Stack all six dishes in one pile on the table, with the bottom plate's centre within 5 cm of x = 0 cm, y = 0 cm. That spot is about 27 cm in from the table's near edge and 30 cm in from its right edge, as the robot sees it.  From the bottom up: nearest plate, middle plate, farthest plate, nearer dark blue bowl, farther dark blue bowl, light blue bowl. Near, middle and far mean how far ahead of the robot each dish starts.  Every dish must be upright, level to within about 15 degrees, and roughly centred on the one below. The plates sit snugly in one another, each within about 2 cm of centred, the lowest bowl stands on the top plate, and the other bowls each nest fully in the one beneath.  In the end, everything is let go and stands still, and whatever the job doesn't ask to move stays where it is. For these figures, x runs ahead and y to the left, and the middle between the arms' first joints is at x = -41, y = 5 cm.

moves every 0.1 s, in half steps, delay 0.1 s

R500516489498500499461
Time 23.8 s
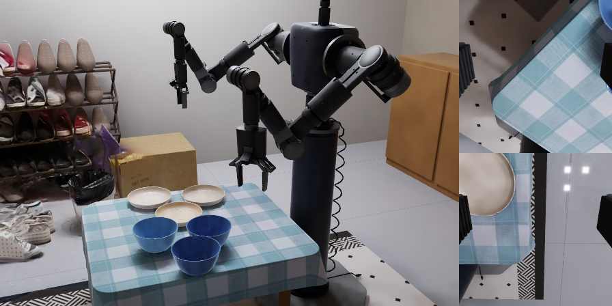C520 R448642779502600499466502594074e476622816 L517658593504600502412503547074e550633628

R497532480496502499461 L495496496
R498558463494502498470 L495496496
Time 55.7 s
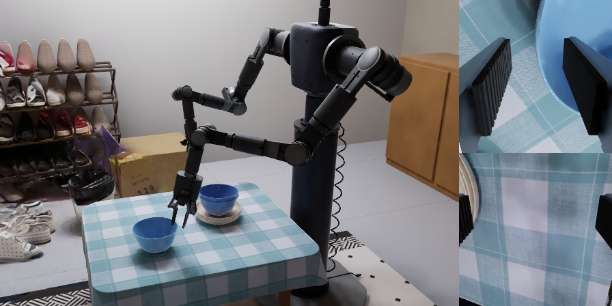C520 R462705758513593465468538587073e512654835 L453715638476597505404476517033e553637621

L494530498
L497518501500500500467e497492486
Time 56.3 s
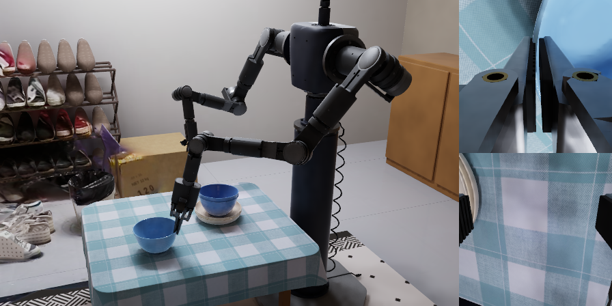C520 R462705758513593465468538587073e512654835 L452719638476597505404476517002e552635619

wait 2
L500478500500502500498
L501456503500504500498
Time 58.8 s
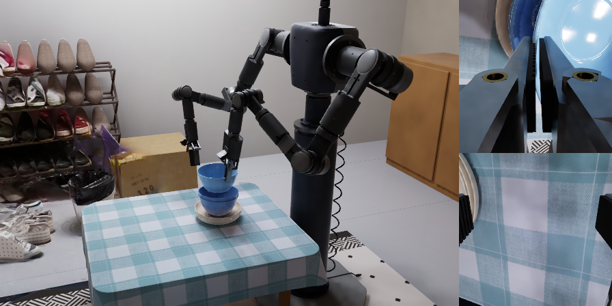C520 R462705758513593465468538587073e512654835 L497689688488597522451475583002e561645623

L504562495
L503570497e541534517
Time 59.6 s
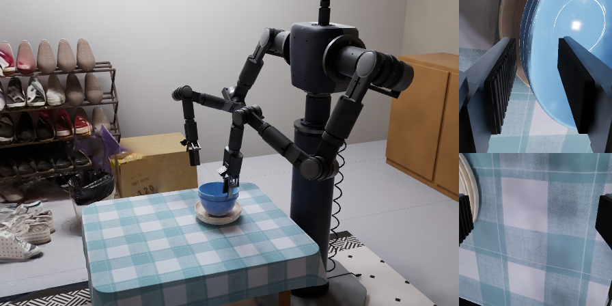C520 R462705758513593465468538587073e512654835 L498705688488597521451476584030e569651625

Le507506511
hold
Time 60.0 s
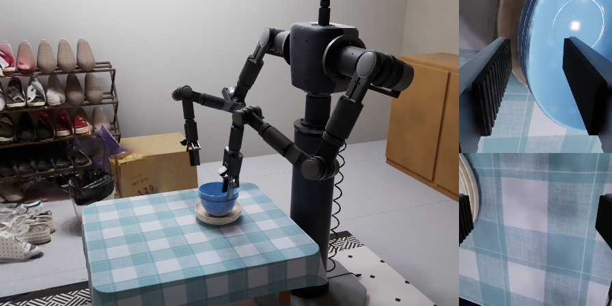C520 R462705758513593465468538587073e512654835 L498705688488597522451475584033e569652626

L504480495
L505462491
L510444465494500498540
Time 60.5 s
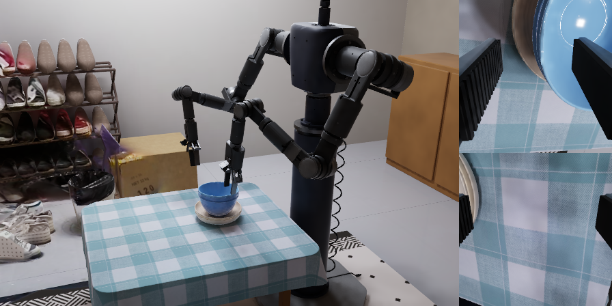C520 R462705758513593465468538587073e512654835 L501696683491598519451479585054e567650625

L521474401468500484511e465472496
L515486424477500487500e480482497
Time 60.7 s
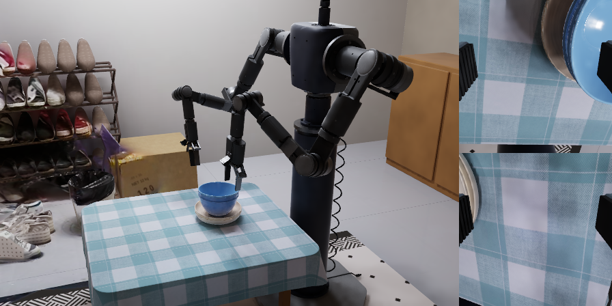C520 R462705758513593465468538587073e512654835 L504692670498600505450494586073e563646623

L507488451489500494500
L504494472494500498500
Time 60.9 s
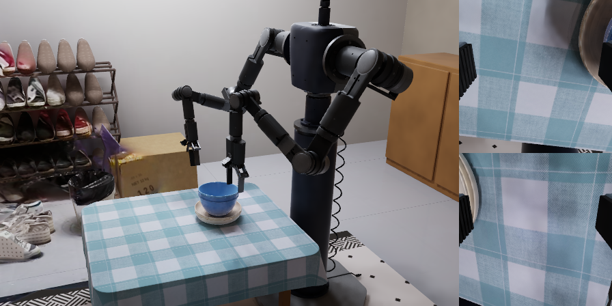C520 R462705758513593465468538587073e512654835 L505690665500600501450499587073e561645623

L498498493
hold
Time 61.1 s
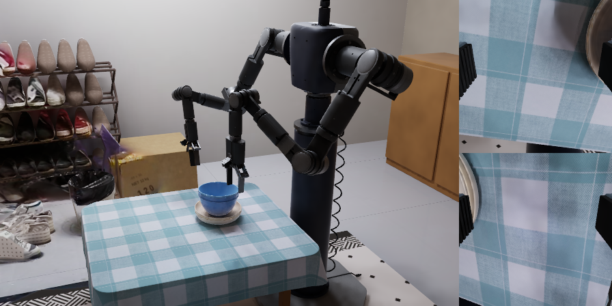C520 R462705758513593465468538587073e512654835 L505690664500600501450500586073e561645622

hold
hold
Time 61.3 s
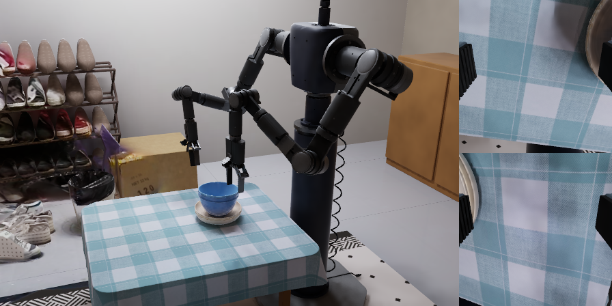C520 R462705758513593465468538587073e512654835 L505690664500600501450500586073e561645622

hold
hold
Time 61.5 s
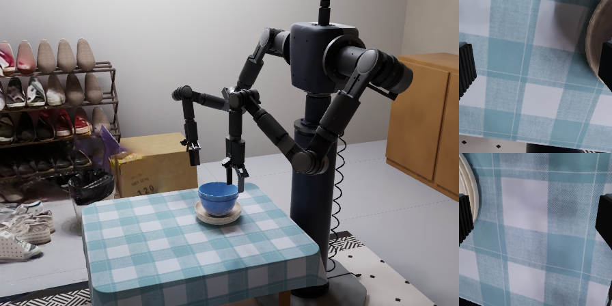C520 R462705758513593465468538587073e512654835 L505690664500600501450500586073e561645622

hold
hold
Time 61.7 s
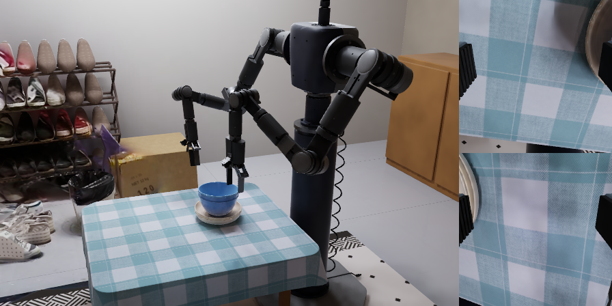C520 R462705758513593465468538587073e512654835 L505690664500600501450500586073e561645622

hold
hold
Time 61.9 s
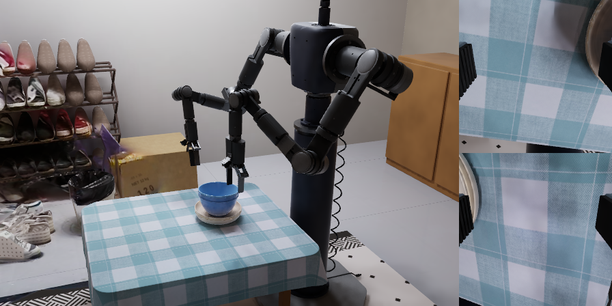C520 R462705758513593465468538587073e512654835 L505690664500600501450500586073e561645622

hold
hold
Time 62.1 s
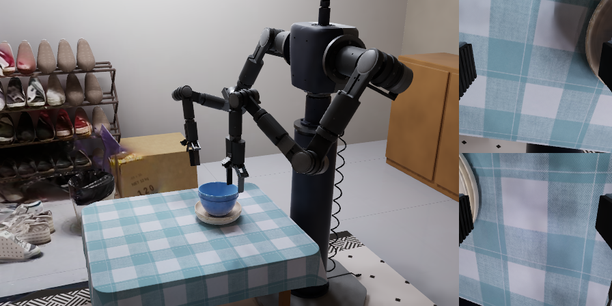C520 R462705758513593465468538587073e512654835 L505690664500600501450500586073e561645622

hold
hold
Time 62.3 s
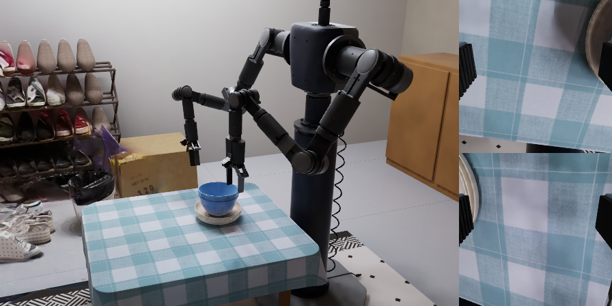C520 R462705758513593465468538587073e512654835 L505690664500600501450500586073e561645622

done
